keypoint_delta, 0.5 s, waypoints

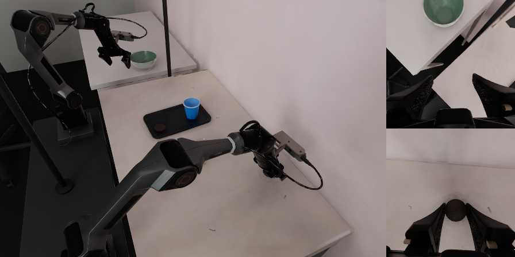R 260 662 503, 39 90 21, 48 0 -88, 44. L -340 558 1029, 10 95 30, 95 0 -31, 94. Camera 702, 0 69 73, 100 0 0

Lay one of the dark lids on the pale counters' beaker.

R438427517499497499496497529 L500500500505500498496500501
